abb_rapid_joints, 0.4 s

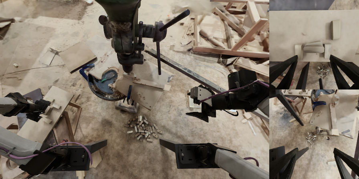R joints -14 76 46 -61 -38 -89, 214 -256 130, 13 60 -79, 97 -25 -3, 88. L joints 50 142 64 -2 -3 -17, 239 607 -154, 7 17 -98, 92 -39 0, 82. Camera 107 -3 612, 35 -1 -94, -1 -100 1
T_ROB_R: MoveAbsJ [-14.1,76.4,46.4,-61.5,-37.9,-89.2], vmax, fine, tool0;
T_ROB_R: g_MoveTo 88.2;
T_ROB_L: MoveAbsJ [49.7,142.5,64.4,-1.6,-3.2,-17.0], vmax, fine, tool0;
T_ROB_L: g_MoveTo 82.1;

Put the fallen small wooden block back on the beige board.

T_ROB_R: g_MoveTo 88.9;
T_ROB_L: MoveAbsJ [50.0,149.9,68.2,3.3,-3.4,-16.5], vmax, fine, tool0;
T_ROB_L: g_MoveTo 82.5;
